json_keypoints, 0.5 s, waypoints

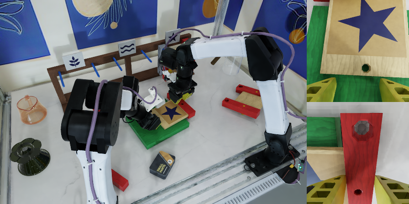R 350 -117 55, 1 1 -100, 17 -99 -1, 33. L 315 26 39, 12 -62 -78, -98 -19 0, 51. Camera -200 257 693, 65 -29 -70, -41 -91 0
{"right": {"points": [349.3, -118.5, 175.1, 346.1, -91.3, 55.3, 354.8, -143.2, 54.9]}, "left": {"points": [300.5, 100.0, 132.1, 280.0, 18.9, 39.0, 349.9, 32.5, 38.9]}}

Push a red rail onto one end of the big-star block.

{"right": {"points": [350.4, -121.0, 175.1, 351.7, -110.8, 55.1, 354.9, -130.6, 55.1]}, "left": {"points": [297.4, 101.6, 130.8, 275.9, 19.4, 39.1, 345.0, 31.6, 38.8]}}
